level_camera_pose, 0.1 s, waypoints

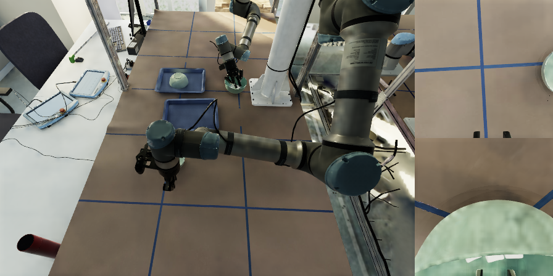R 202 940 1114, 38 73 -57, 86 -4 51, 30. L -132 750 340, -3 100 0, 9 0 100, 29. Camera 999, 0 81 59, 100 0 0
R550735528538573443586496551030 L467687335497600500509500600029

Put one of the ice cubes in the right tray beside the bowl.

R552738526538573443586496551030 L467687335497600501509500600030
